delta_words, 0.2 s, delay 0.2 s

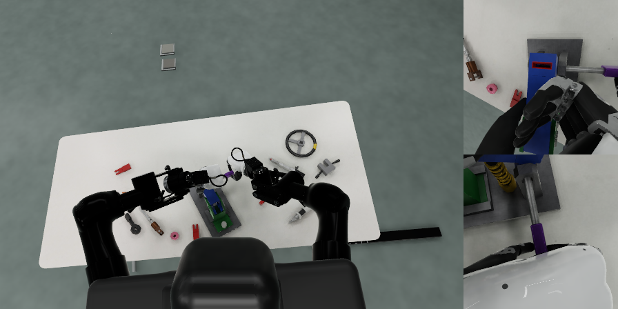R -22 1159 445, -44 88 -17, -30 3 95, 13, tips -36 129 218, -31 159 204, -40 120 159, -60 125 150, -80 130 142. L -106 1097 360, -19 97 -17, 85 25 46, 36, tips 36 118 224, 31 171 207, 41 123 159, 61 128 151, 82 135 145. Camera 1224, -1 91 41, 100 2 0

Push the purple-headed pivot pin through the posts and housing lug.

R left 2 up 2 near 3 cw 1 tipright 1 close 13i500500500m500500500l500500500 L right 0 close 36t500499500i500500500
